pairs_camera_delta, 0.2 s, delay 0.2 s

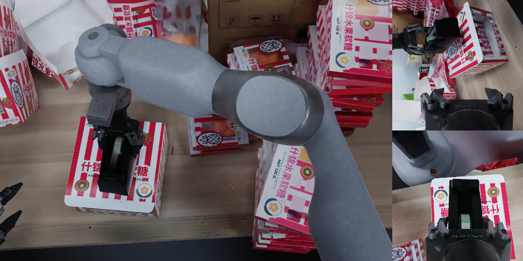R -167 52 1054, -4 61 79, -99 -14 6, 64. L -367 143 988, 39 -49 78, -24 76 60, 84. Camera 1191, 0 -39 -92

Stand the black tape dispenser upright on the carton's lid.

R: position x=-21 y=+1 z=+34 rotation rx=+0.1 ry=+1.2 rz=+3.2 grip=-34 | L: position x=+0 y=+0 z=+0 rotation rx=+0.1 ry=+0.0 rz=+0.0 grip=+1
